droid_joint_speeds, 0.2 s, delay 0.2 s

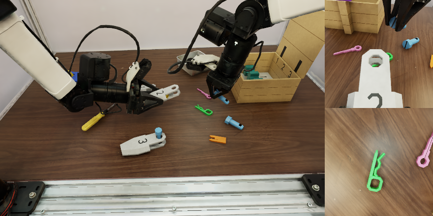R joints 47 99 72 -49 2 -8, 260 -139 89, 21 14 -97, 81 -59 9, 20. L joints -42 109 37 52 35 13, 262 34 81, 18 -94 -29, -98 -19 0, 49. Camera -215 10 454, 75 1 -66, -1 -100 -3

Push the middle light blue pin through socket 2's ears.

[0.32, 0.02, -0.33, 1.10, 0.42, 0.13, 1.00, 0.02, 0.01, 0.01, -0.02, 0.06, 0.04, 0.94]
